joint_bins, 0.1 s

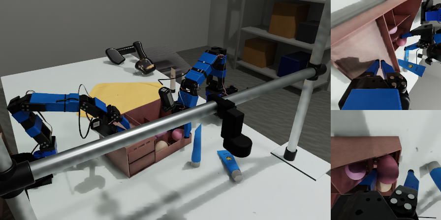R joints -12 -2 36 36 90, -68 -104 59, -10 33 -94, -97 -23 2, 49. L joints 5 -23 34 34 2, -55 60 115, -15 -69 -71, -15 -69 71, 6. Camera -674 271 554, 76 -41 -51, -47 -88 0

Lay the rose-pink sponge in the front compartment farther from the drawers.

128 121 123 140 128 111 128 128 128 128 128 12
